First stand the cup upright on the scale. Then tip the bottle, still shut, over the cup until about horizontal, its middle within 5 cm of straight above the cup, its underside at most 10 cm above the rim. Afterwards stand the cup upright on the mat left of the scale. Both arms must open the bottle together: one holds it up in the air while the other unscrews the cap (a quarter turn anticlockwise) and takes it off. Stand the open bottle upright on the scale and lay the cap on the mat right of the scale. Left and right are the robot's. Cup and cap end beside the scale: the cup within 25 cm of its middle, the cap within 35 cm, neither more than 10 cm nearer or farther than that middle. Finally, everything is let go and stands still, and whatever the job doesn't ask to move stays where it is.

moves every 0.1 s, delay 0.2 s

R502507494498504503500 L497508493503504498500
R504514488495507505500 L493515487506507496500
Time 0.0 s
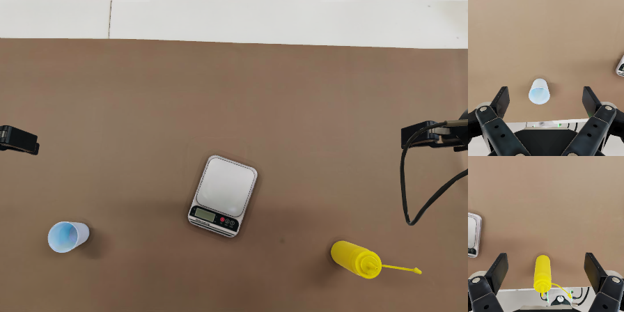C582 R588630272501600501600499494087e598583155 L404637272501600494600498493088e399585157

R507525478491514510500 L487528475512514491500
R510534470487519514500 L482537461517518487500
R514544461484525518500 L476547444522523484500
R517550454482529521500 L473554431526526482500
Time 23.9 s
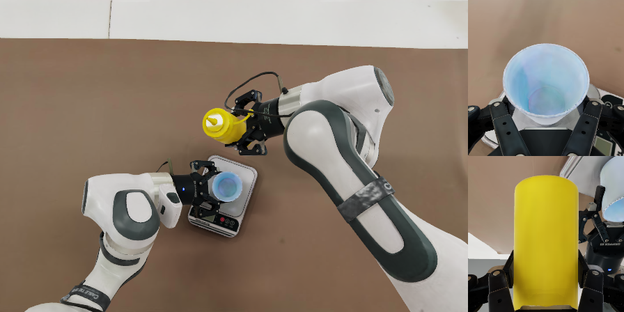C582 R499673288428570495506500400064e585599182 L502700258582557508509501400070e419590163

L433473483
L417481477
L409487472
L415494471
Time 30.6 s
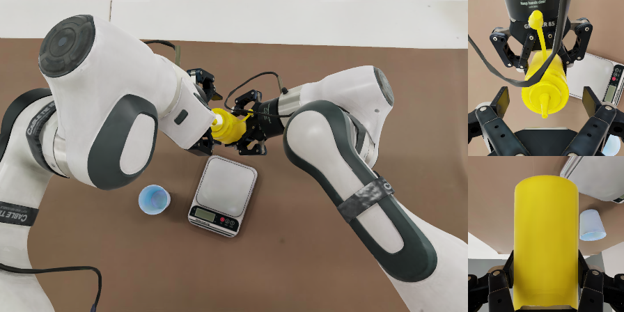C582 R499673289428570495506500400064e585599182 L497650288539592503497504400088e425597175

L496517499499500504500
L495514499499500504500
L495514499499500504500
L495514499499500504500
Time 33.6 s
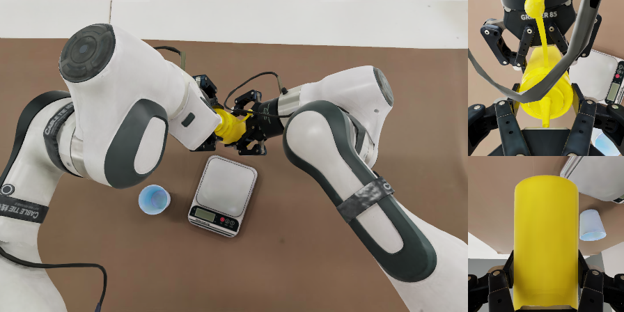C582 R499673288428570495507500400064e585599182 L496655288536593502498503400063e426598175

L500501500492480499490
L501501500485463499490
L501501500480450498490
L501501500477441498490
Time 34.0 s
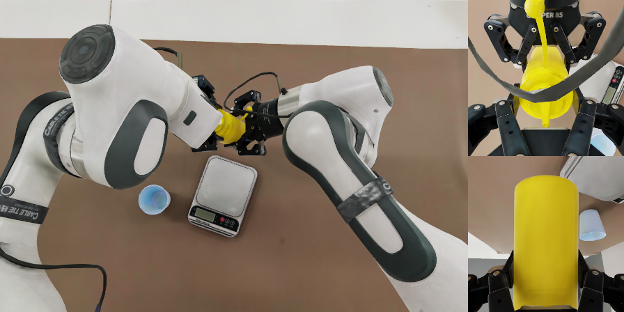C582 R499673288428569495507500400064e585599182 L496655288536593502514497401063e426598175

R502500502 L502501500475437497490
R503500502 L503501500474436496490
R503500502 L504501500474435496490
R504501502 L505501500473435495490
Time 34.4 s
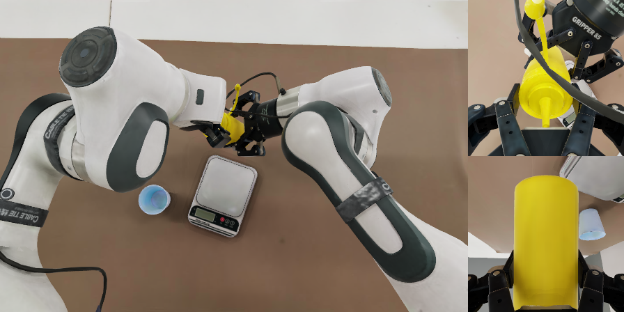C582 R498673288428569495508500400064e585599182 L495655288534594504569477431063e427598174

R504501503 L506501500474436496490
R504501502 L506502500477446496490
R502500502 L507504499480455497490e503504505
L507505498486473497490e502504506
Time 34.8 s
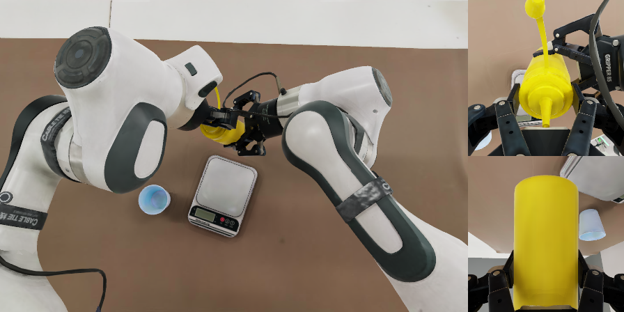C582 R499673288428569495507500400064e585599182 L494654288535594505594465496063e427597173

L506504498491486497490
L504499498495495498490
L503495497496498498490
L499484497496500498490
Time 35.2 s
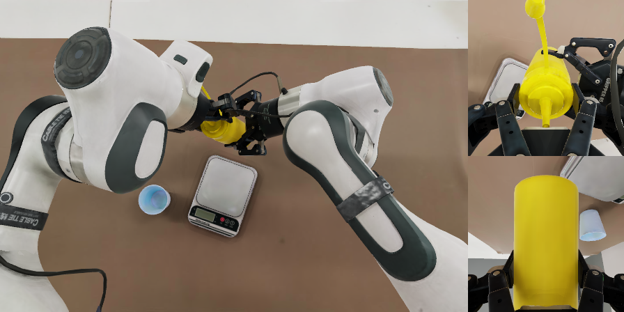C582 R499673289428569495506500400064e585599182 L494654289535594505591465521063e428597173

L495473496497500498490
L491465496497501498490
L488459495497501499490
R498500497 L491469497497501499490
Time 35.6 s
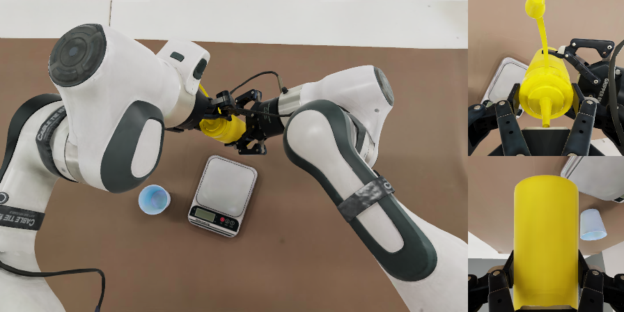C582 R499673289428569496505500400064e585599182 L493650288536593505591464522063e427597173

R495501495 L496481500
R495501495 L500492502
R495501495 L503498502
R496501495 L504499502
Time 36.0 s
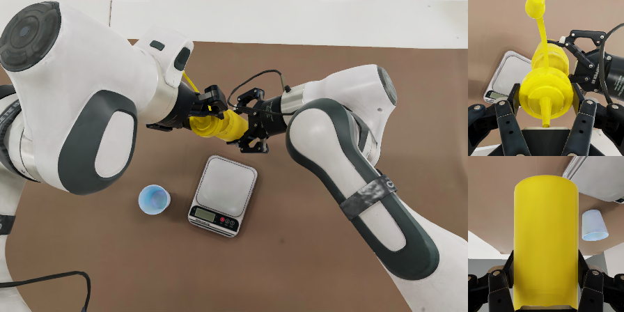C582 R500673290428570496505500400064e585599182 L490643287537593503590463522063e424596173

R498501497 L504498503
R500501498 L504498504
R501501499 L504497505
R502501499 L504498505
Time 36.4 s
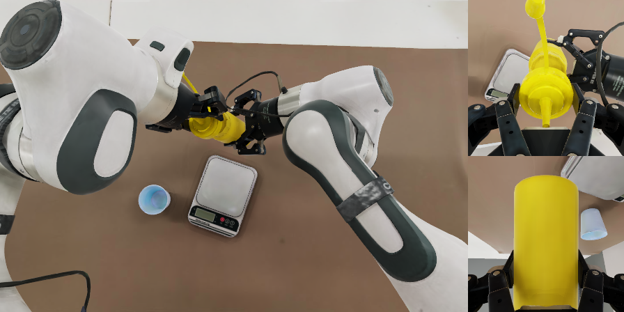C582 R499673289428569496506500400064e585599182 L490643286536593502591464523063e425596173

R502501499 L503498504
R502501499 L503498502
R502501499 L502498500
R502501499 L501498498
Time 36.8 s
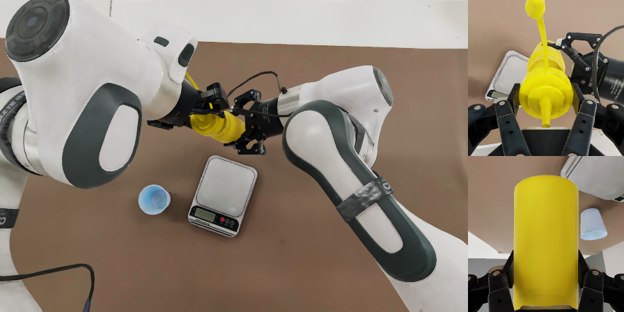C582 R499673289428569496506500400064e585599182 L490643288535593502591465522063e425598175

R502501499 L501498498
L501499498
L500499498
L500499498
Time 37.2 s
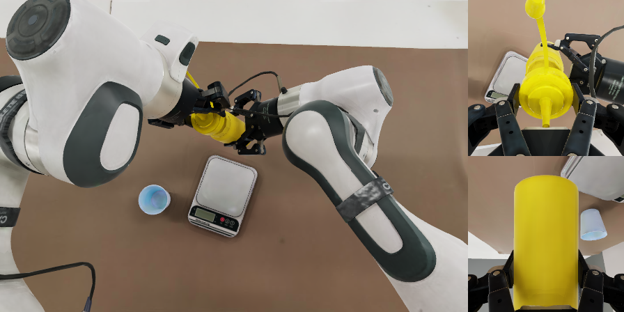C582 R499673289428570496506500400064e585599182 L491643288536593502591464522063e426598175

L499500498
L499500498
L499500498
L499500498
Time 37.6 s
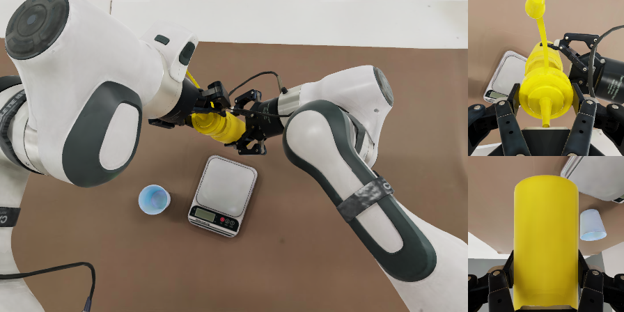C582 R499673289428570495506500400064e585599182 L491642288536593502591464522063e426598175

L499500498
L499500498
R498502491500500503490 L499500498
R497505482499500507490 L499500498
R495509465499501513490 L499500498
R494509452499502518490
R495511440499503521490
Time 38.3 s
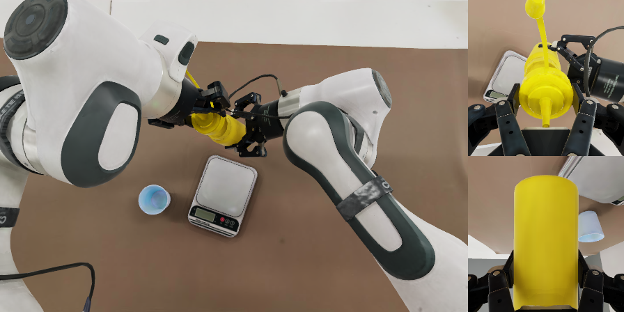C582 R498676286426566493509499400064e586598181 L491642288537593502591464523063e425598175

R497513432499504522490
R499517436499504520490
R501520443499504517490
R502521459500504512490
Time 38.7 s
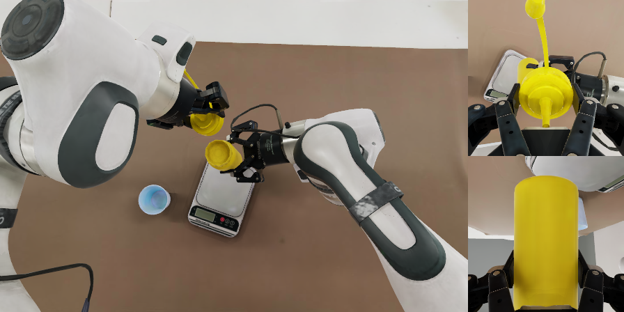C582 R495682269413548491510499400064e588594176 L490642288537593502590464523063e425597175

R501520473500504509490
R501515486500504506490
R500511495499503504490
R499506501499503503490
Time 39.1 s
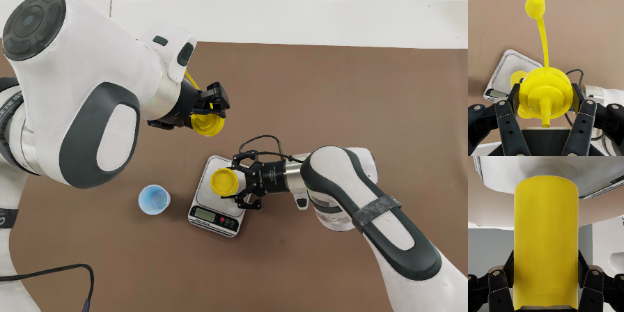C582 R495691257409540492509500400064e589592174 L491642287537593502590464523063e425597175

R498504504500503503490
R497502506500503503490
R497501506500503503490
R497501506499503503490
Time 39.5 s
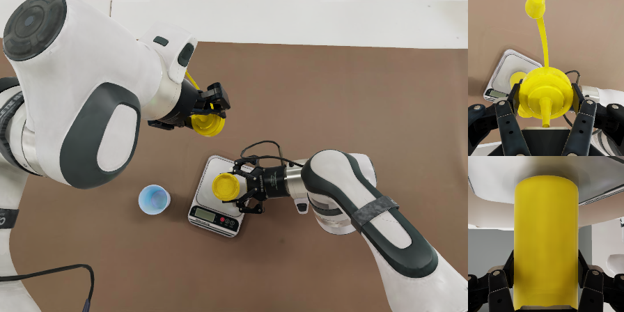C582 R496692256409540492509500400064e589592174 L491642287537593502590464523063e425597175

R497501506499503503490
R497501506499503503490
R497501505500503503490
R498501504
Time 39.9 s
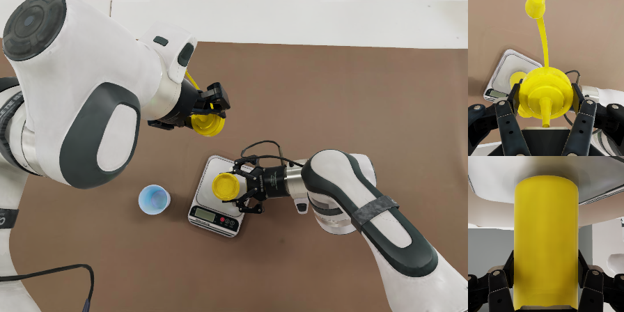C582 R496692257408539493508500400064e589593174 L491642287537593502590464522063e425597175

R498501502
hold
hold
hold
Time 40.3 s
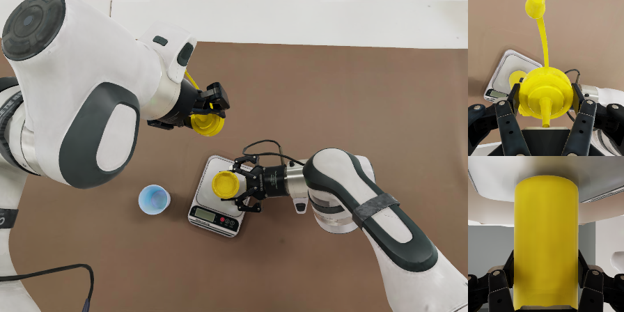C582 R495692257407537494506500400064e589593175 L491642288537593502591464522063e425597175

R499501500500500499524
R499501500500500499523
R500501500500500499523
R500501500500500499517
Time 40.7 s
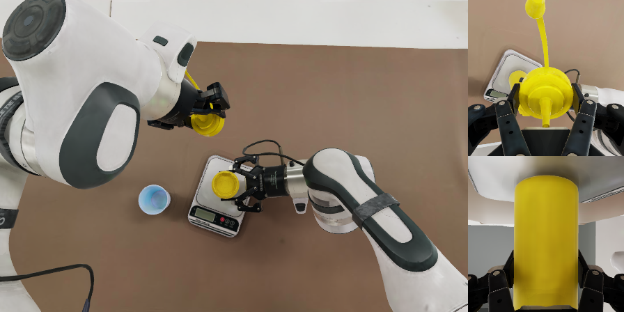C582 R495692257407537494506500400070e589593175 L491642287537593502591464522063e425597175

hold
hold
hold
hold
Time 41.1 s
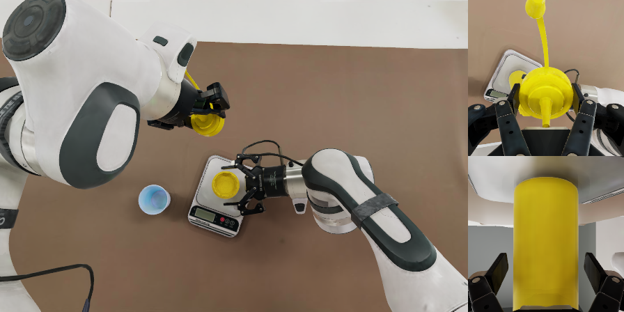C582 R495693257407537494506500400087e589593175 L491642288537593502590464522063e425597175

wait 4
R506497501
R512496501
R526492501
R538489500
R557485496 L510506496500500502490
R571482490 L520512493500500503490
R587481484 L538524486500500506490
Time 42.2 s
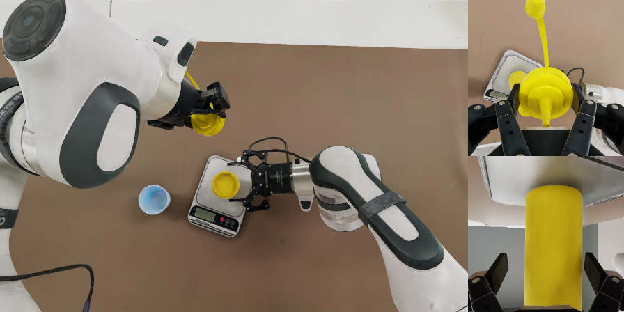C582 R500692260408538496505501400087e591593174 L491642288537593502591464522063e426597175

R596480479 L551534482500499508490
R601480476 L562544478500498511490
R602481475 L569549477500498512490
R601482474 L569553476500498513490
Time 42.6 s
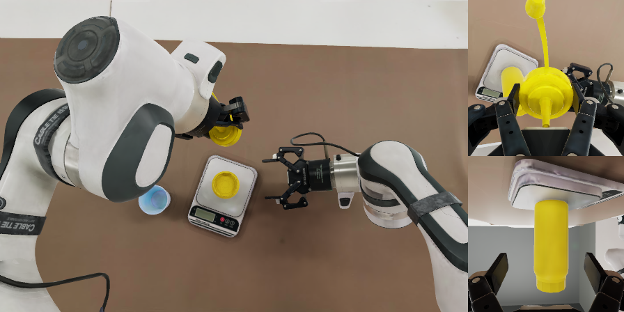C582 R525689261408538496505500400087e597590170 L502648282534594501592466521063e429598173

R599482475 L567555478500498513490
R594483476 L562557479501498514490
R589484477 L558558480502497514490
R572486481 L551563478502497514490
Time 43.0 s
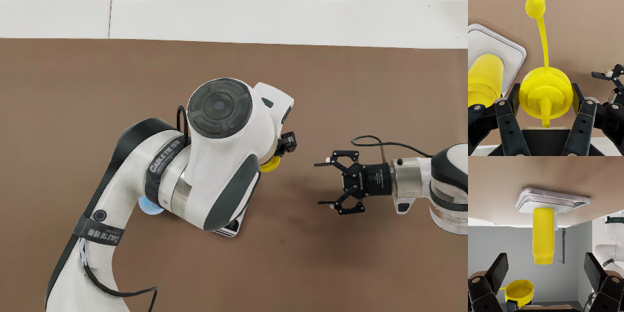C582 R560684257408538496504500400087e605587165 L525665269523597498595478521063e441605171

R557487485 L546567476502497513490
R533491488500497501500 L537572474502498513490
R515494490499496501500 L529575473502498512490
R504497491499496501500 L520574476502498511490e522526499
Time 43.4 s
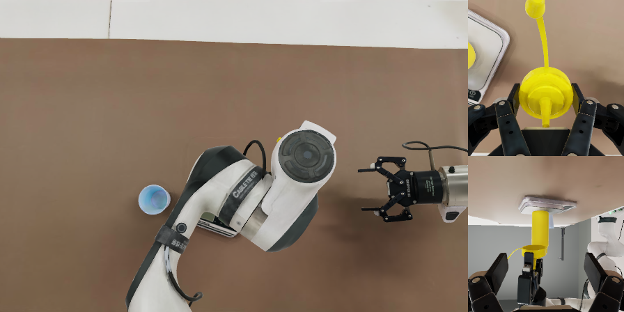C582 R580681254408538498503501400087e609587163 L540685258512599498597489521063e452613170

R500499491499496501500 L513572478502498510490e518523500
R500499492499496500500 L505563486501497507490
R500499492499496500500 L500554493500497505490
R501499494499497500500 L496540500500497503490
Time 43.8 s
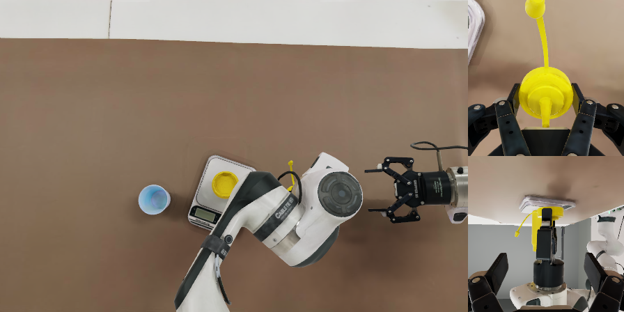C582 R581680253407538497503500400087e610587163 L546704250503600500598497520063e458619168

R501499496 L496531504501497503490
R501500498 L497521504501497502490
L498516504
L499511503
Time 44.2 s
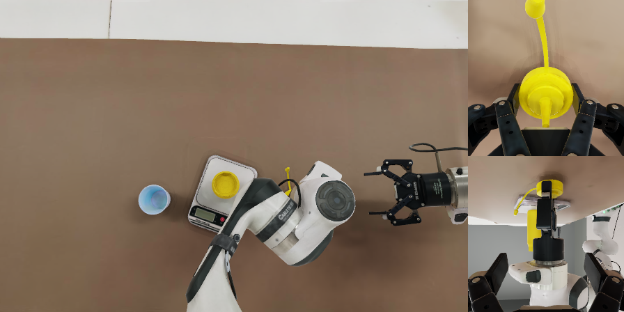C582 R581680252408538494506500400087e610587163 L546716248501600500598499520063e460622168

L499508503
L499507503
L499507503
L499506503
